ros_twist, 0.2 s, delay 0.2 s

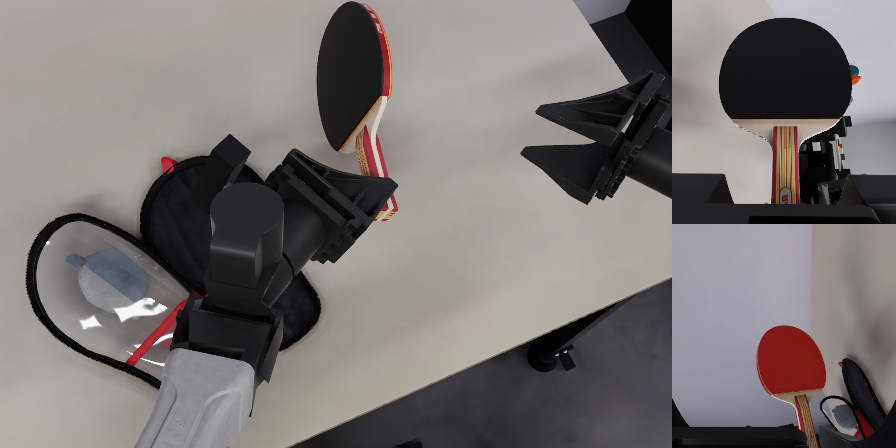R 408 -278 215, 82 56 -10, -19 10 -98, 59. L 409 -107 189, 59 -75 -31, -4 -41 91, 26. Camera 137 37 841, 37 -13 -92, -33 -94 0

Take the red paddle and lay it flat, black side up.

right_twist: {linear: {x: 0.002, y: 0.000, z: 0.001}, angular: {x: 0.00, y: 0.00, z: 0.00}}
right_gripper: {position: 0.060}
left_twist: {linear: {x: 0.023, y: 0.007, z: -0.158}, angular: {x: 1.31, y: -0.45, z: -0.52}}
left_gripper: {position: 0.000}
